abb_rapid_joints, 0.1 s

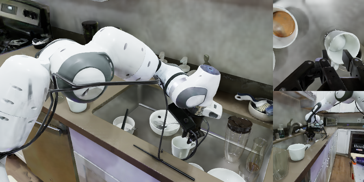R joints -16 36 -7 -92 13 126 -1, 642 -232 -48, 1 12 -99, 46 88 11, 32. Camera -41 -471 623, 68 50 -53, 60 -80 0
MoveAbsJ [-16.3,35.5,-6.6,-92.3,12.8,126.0,-0.8], vmax, fine, tool0;
g_MoveTo 32.3;

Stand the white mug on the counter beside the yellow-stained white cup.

MoveAbsJ [-15.4,38.5,-7.3,-89.6,12.3,127.3,1.9], vmax, fine, tool0;
g_MoveTo 32.1;
